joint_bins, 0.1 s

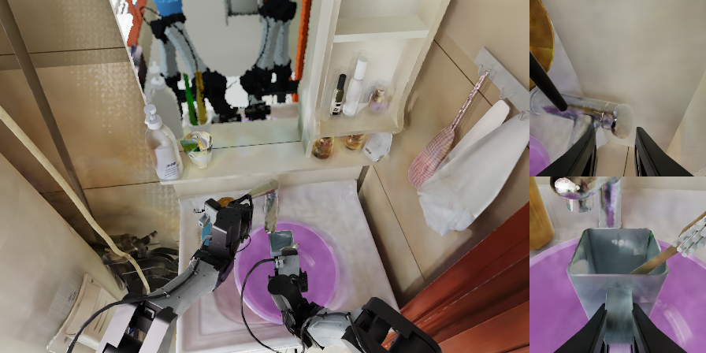R joints 39 93 24 38 38 16, 342 -108 74, 91 -5 -40, -3 -100 5, 18. L joints -32 108 66 25 -9 -92, 484 -19 186, 89 -37 -28, 25 -13 96, 31. Camera -26 2 958, 61 -8 -79, -13 -99 0

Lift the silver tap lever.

130 133 133 128 131 127 0 128 132 133 127 128 128 79
